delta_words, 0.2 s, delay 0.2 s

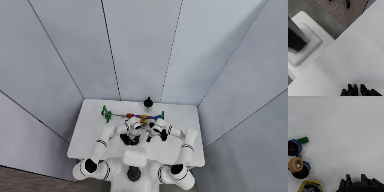R 70 1296 411, -16 98 6, -33 0 -94, 26. L -94 1355 379, -20 97 -17, -65 0 76, 17. Camera 1409, 2 84 54, 100 -3 0

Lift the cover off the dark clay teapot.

R left 40 up 8 away 2 close 1 L left 33 up 28 away 32 tipaway 2 cw 7 tipright 5 open 22
